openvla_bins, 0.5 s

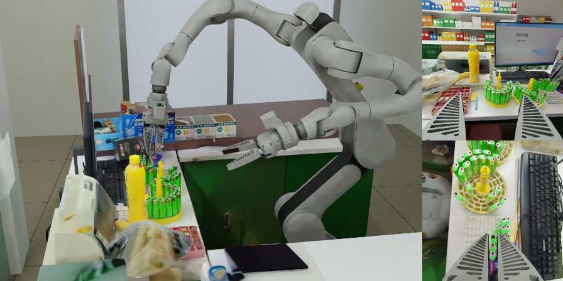R -233 48 1991, -13 98 16, -96 -9 -25, 17. L 55 61 1668, -93 37 5, -9 -35 93, 118. Camera 839, 0 -94 -34

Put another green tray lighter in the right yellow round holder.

125 131 131 128 132 131 38 128 128 128 128 128 128 252
